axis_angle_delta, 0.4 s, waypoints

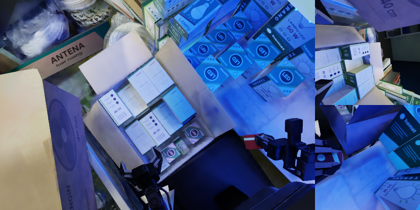R 141 -178 154, 47 9 -88, -38 -88 -29, 19. L 358 236 224, 79 -10 -60, -14 -99 -3, 107. Camera 386 133 1175, 8 -5 -100, -55 -83 0

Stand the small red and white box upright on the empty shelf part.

right position: -0.6 -8.6 -1.4; rotation: -0.74 0.36 -0.57 18.9; gripper: 0.6
